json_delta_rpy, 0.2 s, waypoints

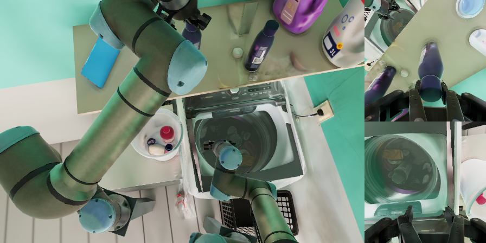R 427 -85 -318, 36 13 -92, -32 95 1, 61. L 604 101 220, 39 -14 -91, 32 95 -1, 38. Camera 154 -5 757, 29 9 -95, 28 -96 -1

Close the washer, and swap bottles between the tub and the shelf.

{"right": {"position": {"x": -4.6, "y": -48.1, "z": 14.6}, "rotation": {"roll": 0.0, "pitch": -2.0, "yaw": 5.5}}, "left": {"rotation": {"roll": 0.0, "pitch": -0.1, "yaw": 0.0}, "grip": 0.00}}
